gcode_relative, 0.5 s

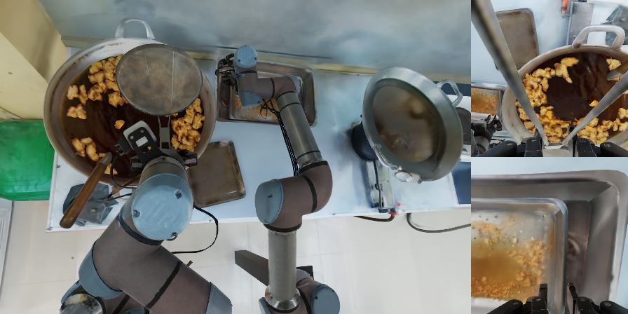R 873 -80 160, 19 -13 -97, 4 99 -13, 25. L 459 212 564, 48 2 -88, -8 100 -2, 29. Camera 303 194 1183, 22 -23 -95, -5 -97 23

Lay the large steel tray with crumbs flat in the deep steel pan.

T1 G91 G1 X-1.1 Y0.6 Z-1.6 A0.3 B0.1 C0.6 S25.3
T2 G91 G1 X0.0 Y0.0 Z0.0 A0.0 B0.0 C0.0 S0.0
